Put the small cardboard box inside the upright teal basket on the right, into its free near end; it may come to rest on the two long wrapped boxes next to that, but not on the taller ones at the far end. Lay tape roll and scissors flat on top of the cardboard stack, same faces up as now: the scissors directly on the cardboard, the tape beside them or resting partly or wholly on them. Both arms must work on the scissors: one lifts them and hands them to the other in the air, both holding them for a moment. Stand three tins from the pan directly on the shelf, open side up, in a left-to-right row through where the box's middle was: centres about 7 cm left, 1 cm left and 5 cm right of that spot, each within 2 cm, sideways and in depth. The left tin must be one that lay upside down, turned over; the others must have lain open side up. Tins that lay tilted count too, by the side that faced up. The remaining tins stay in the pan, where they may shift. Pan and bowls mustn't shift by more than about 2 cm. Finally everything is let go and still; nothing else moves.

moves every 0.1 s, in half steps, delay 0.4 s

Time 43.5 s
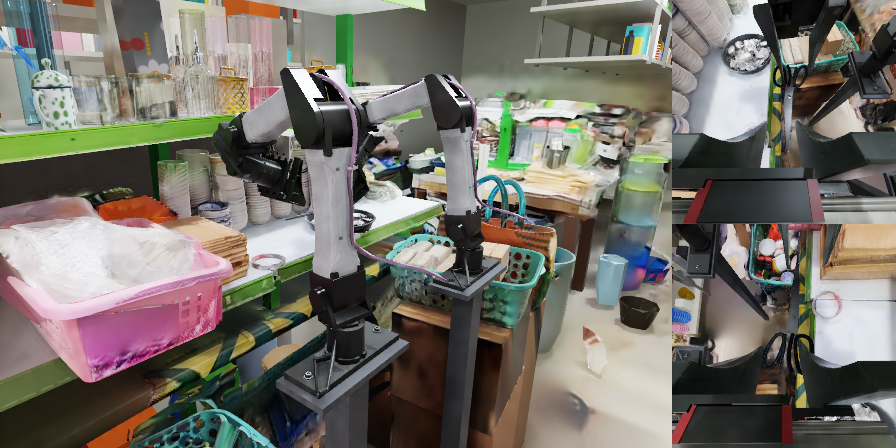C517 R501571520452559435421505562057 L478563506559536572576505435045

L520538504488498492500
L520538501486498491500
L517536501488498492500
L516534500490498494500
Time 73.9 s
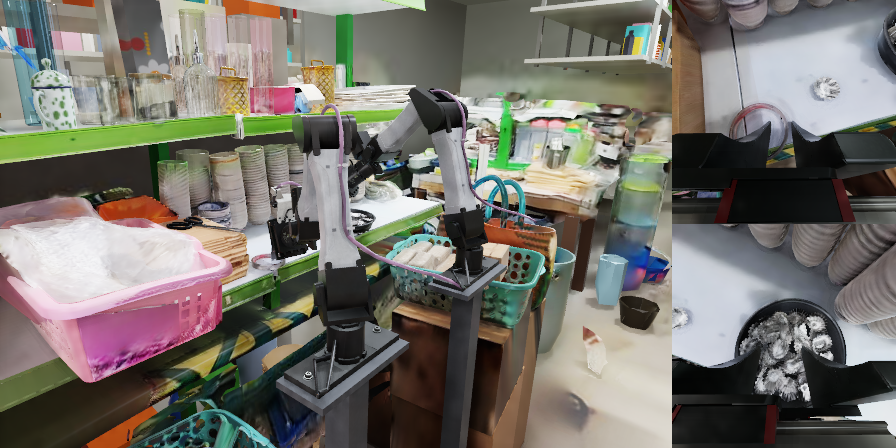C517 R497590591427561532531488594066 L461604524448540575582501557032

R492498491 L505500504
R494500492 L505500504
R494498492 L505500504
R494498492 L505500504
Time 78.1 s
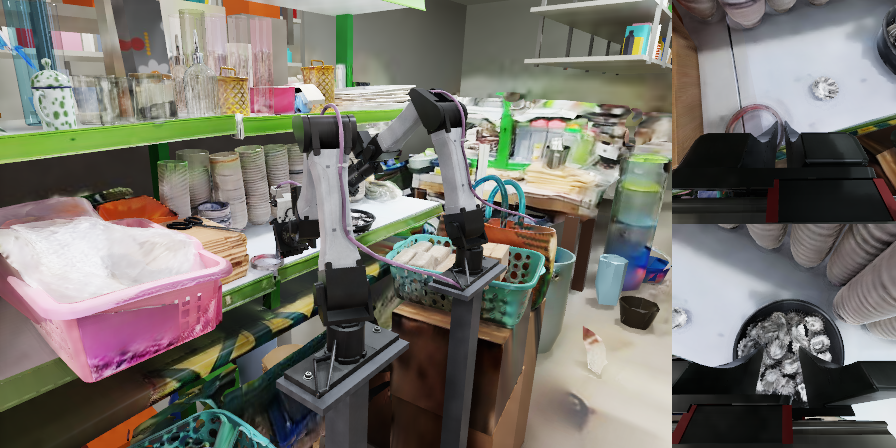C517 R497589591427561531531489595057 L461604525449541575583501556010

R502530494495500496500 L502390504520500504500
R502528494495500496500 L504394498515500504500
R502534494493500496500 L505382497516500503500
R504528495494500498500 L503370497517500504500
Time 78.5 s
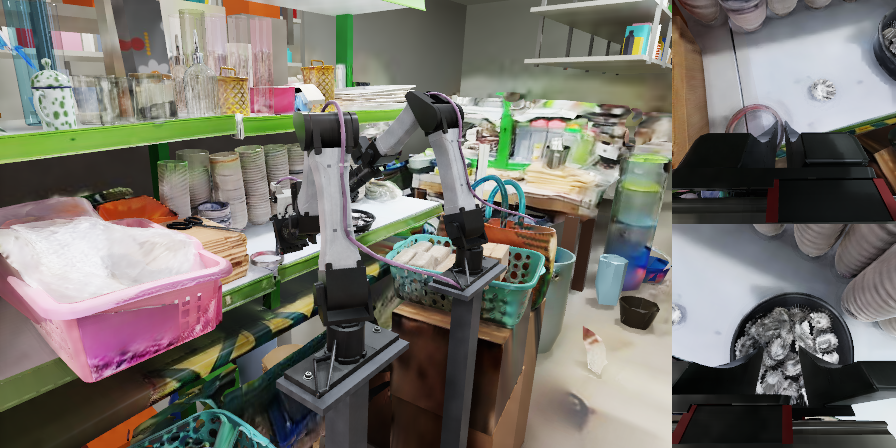C517 R497595591428564528530492595057 L461600524449540576583501556010

R503518497 L498362499520498504500
R503506500 L495358503522498505500
R503504500 L472370492522492505500
R503504500 L453384478520486504500
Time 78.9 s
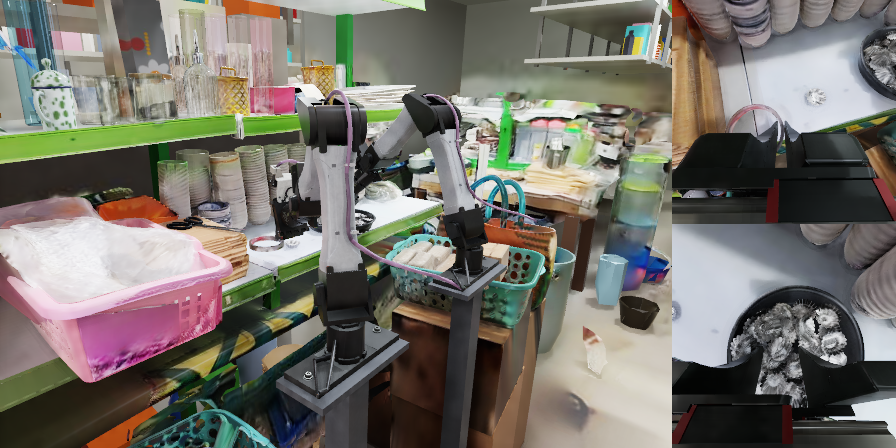C517 R497599590430566526530494595057 L462590521449541575583501556010

R503504500 L441402468516482503500
R503504500 L428418465516478503500
R503504500 L422428465516478503500
R503504500 L419438463515478504500
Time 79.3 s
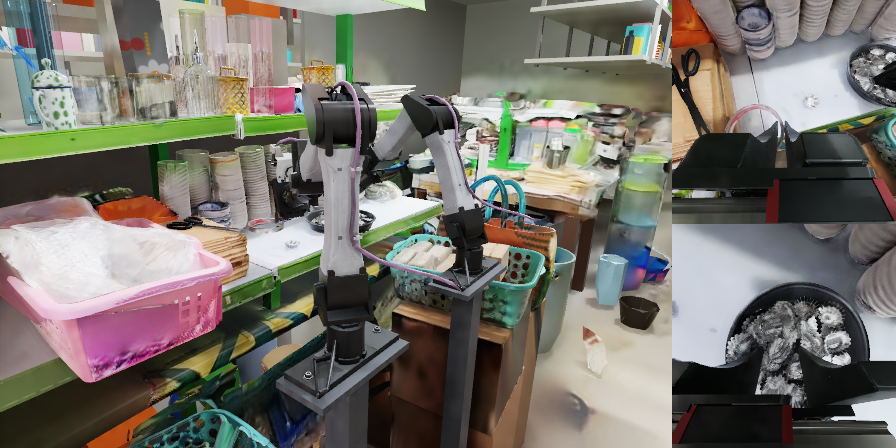C517 R497600590430566526530495595057 L462577518448540575582501557010

R503506497 L420440461513478503500
R503506497 L422440462512480505500
R503504497 L422440462512480505500
R503506497 L419450476513484506500
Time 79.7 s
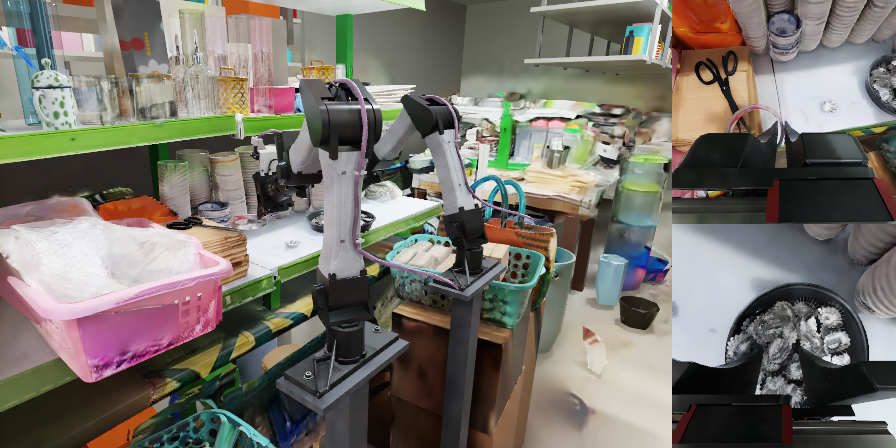C517 R497600590430566526530494595057 L451573510440542568575501566010

R501506496 L422460487513488506500
R503504497 L440466499512494505500
R503504497 L449482514509500505500
R503504497 L455488522510504506500
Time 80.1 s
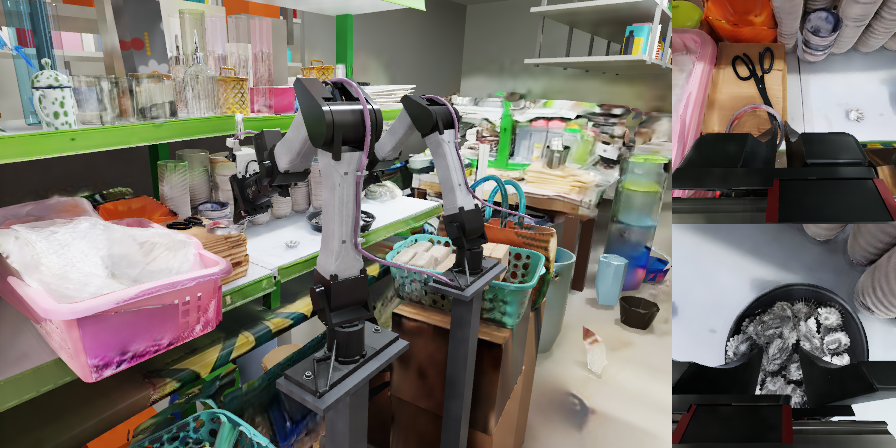C517 R497600590430566526530494595057 L438574501432544558566502575010

R501504496 L462484523510504506500
R501504496 L468482523508504506500
R503504497 L468476525509504508500
R503504497 L467476524509504508500
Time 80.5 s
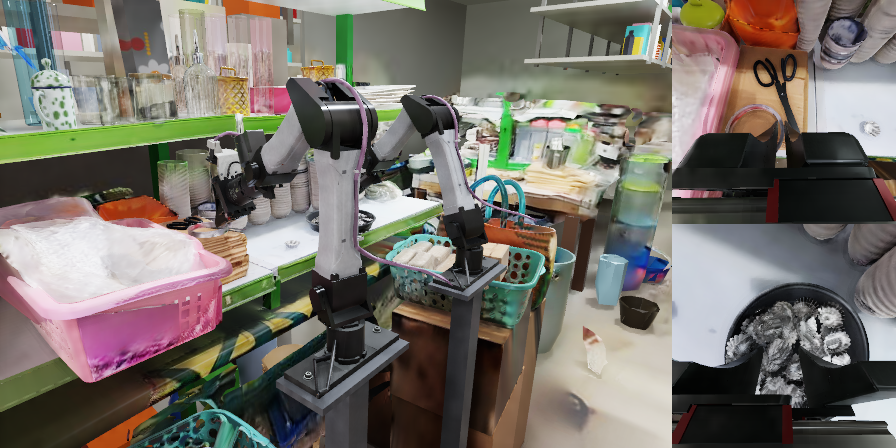C517 R497600590430566526530494595057 L429574498429544555561501579010

R503504497 L470480519509504508500
R503504497 L475482518508504506500
R503504497 L484486513506502505500
R501504496 L491490508505502504500
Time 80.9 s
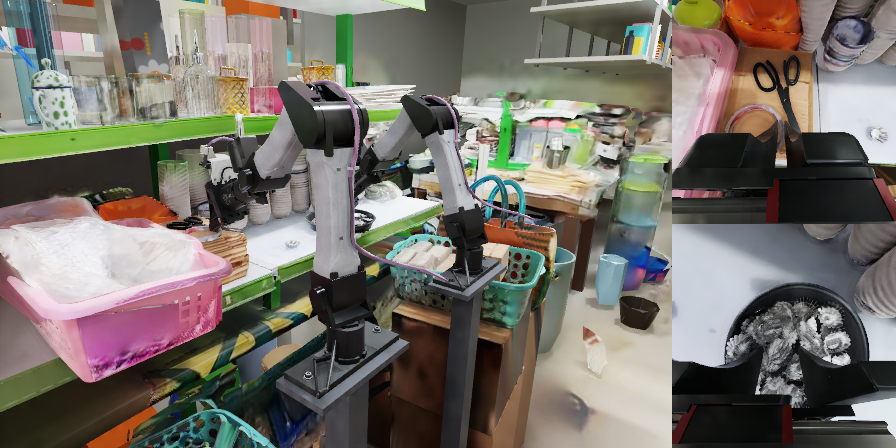C517 R497600590430566526530494595057 L426577500429544555561501579010

R501504496 L495496506502500504500
R501504496 L496496505
R503504497 L496496505
R503504497 L495496503
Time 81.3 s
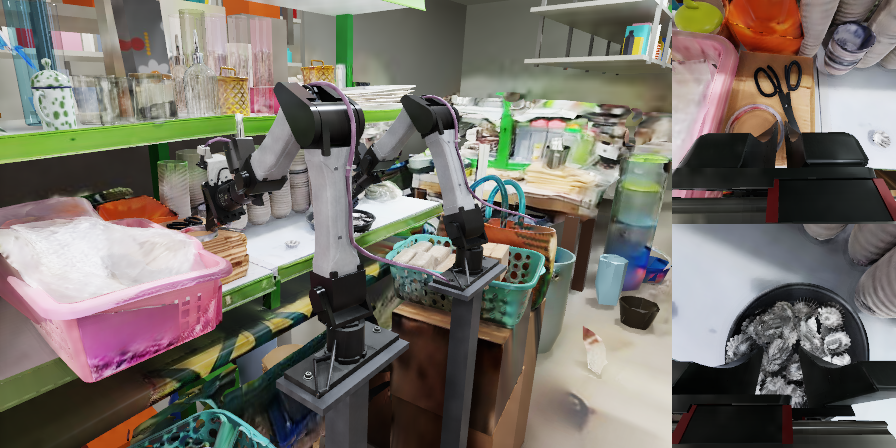C517 R497600590430566526530495595057 L424577500429542556562500579010

R503504497 L495496503
R501504496 L495496503
R501504496 L496498502
R503504497
R503504497
R503504497
R503504497
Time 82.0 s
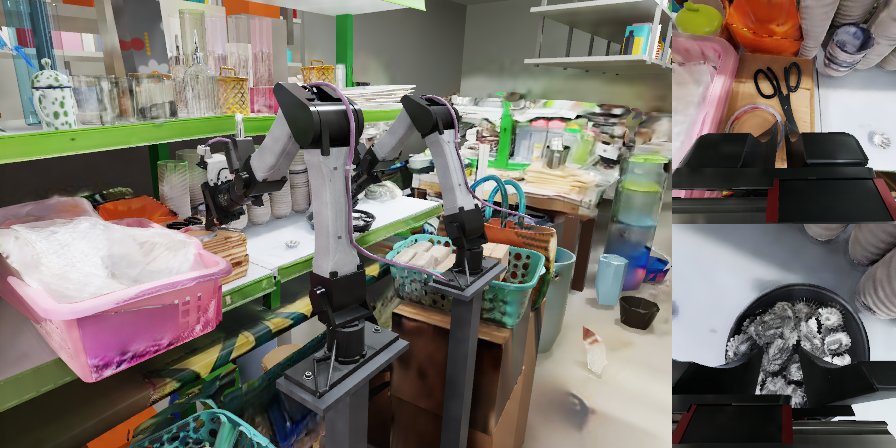C517 R497600590429566526530495595057 L423577501428541556562500579010

R503504497
R501504496
R501504496
R503504497
R503504497
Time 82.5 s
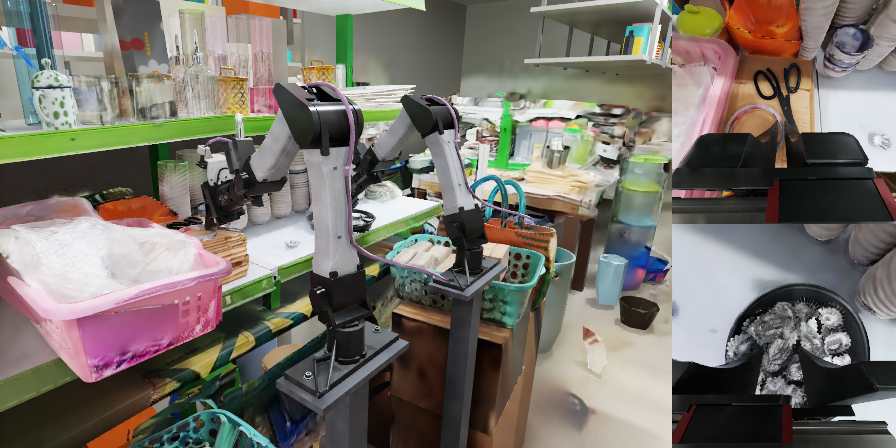C517 R497600590429566526530495595057 L423577501428541556562501579010

R503504497
R503504497
R503504497
R501504496
R500502497
R501502498
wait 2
R501502498501500498494 L502498501500500500514
R501502498501500498494 L502498501500500500513
R500500500501500498488 L500498500500500500509
R500498503501500498488
R502498504501500498488
R502498504501500498488
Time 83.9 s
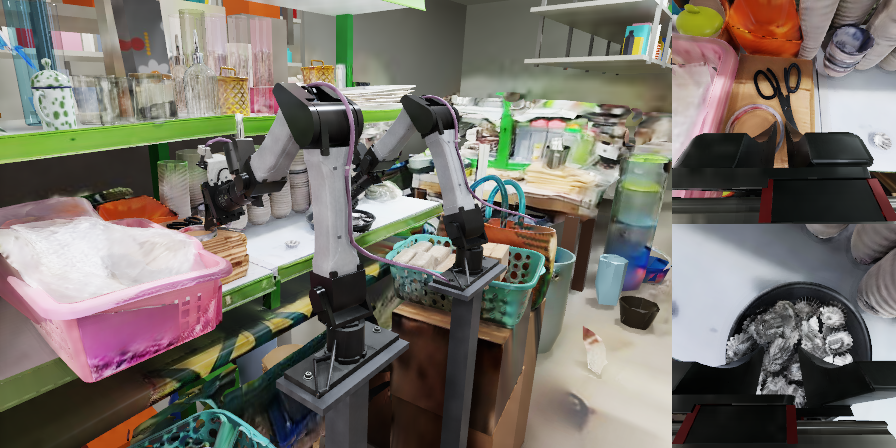C517 R497601590430566525530495595053 L423577501428541556562501579017

R500498503501500498488
R500498503501500498488
R500498503501500498494
R500498503501500498494
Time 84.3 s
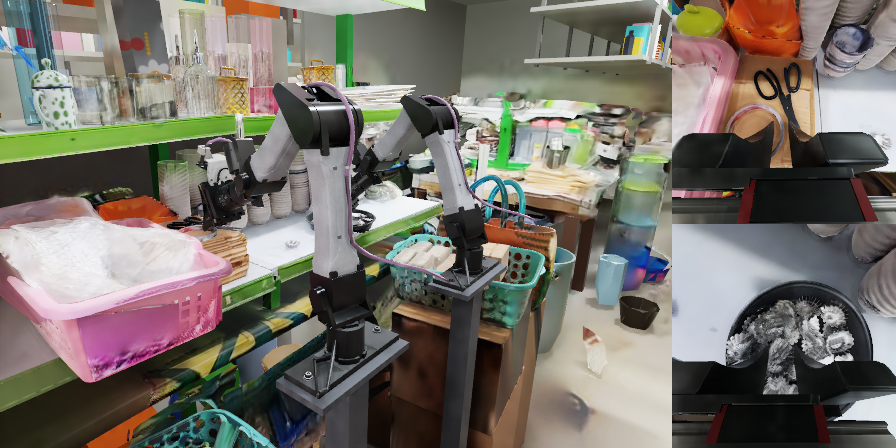C517 R497601589430566525530495595036 L423577501428541556562501579022

R500478506504500501494 L500484500503500500500
R499460507509500505504 L499470502506502502500
R498430506514500509500 L519460490507502504500
R498400506518500513500 L539450478507502504500
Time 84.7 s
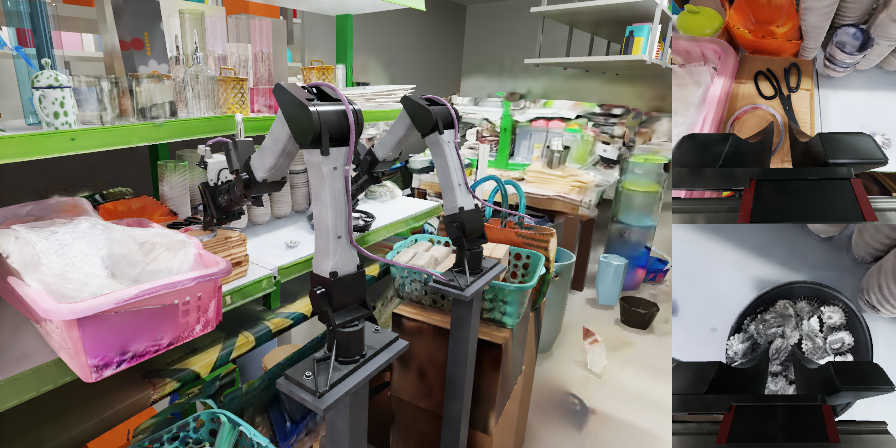C517 R497601589430566525530495595034 L423577501428541556562501579022

R498402506518500513500 L535454480506500502500
R507416480508500515500 L546460473
R517438452494500516500 L558470465503498497500
R524444431487500518500 L570470454501496496500
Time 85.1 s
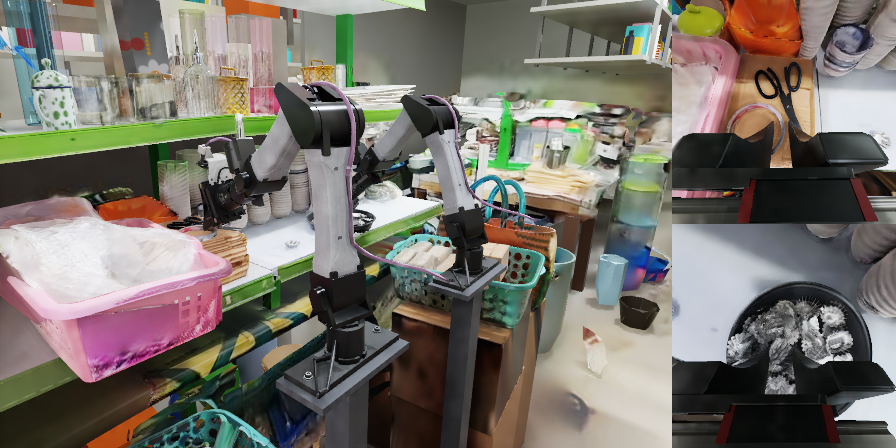C517 R497599590429566526530494595034 L424576500428541556562501579022

R517446449490502518500 L551464467507494498500
R520442446488502521500 L545458481511496491500
R525444437483502523500 L547460488510498479500
R526440425479500524500 L554446496514500475500
